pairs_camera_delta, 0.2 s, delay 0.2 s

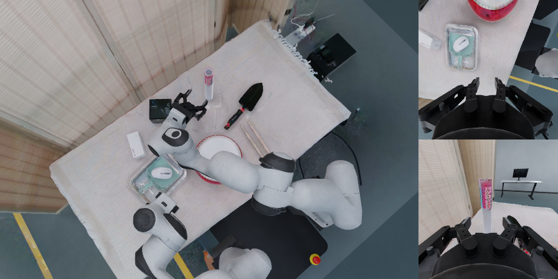R -51 -191 1328, 52 -72 45, 83 55 -9, 78. L -190 306 1190, 0 21 98, 78 62 -14, 40. Camera 1484, 0 -21 -98

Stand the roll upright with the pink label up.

R: position x=+4 y=+2 z=+6 rotation rx=-1.5 ry=+0.0 rz=+1.2 grip=+1 | L: position x=+0 y=+0 z=+0 rotation rx=+0.0 ry=+0.0 rz=+0.1 grip=+1
